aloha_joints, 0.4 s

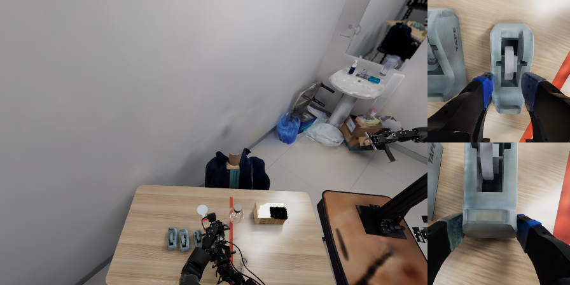R joints 11 -9 -52 51 18 -30 -9, 301 75 25, 73 23 -64, 30 -95 1, 46. L joints -33 -7 33 64 -22 43 76, 348 94 76, 20 7 -98, 30 -95 -1, 28. Camera -69 66 1278, 68 4 -73, 6 -100 -1
[-0.573, -0.116, 0.572, 1.109, -0.390, 0.756, 1.322, 0.30, 0.187, -0.149, -0.905, 0.882, 0.312, -0.521, -0.152, 0.49]

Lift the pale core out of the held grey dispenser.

[-0.555, -0.058, 0.489, 1.047, -0.333, 0.695, 1.276, 0.29, 0.187, -0.149, -0.905, 0.882, 0.312, -0.521, -0.152, 0.01]
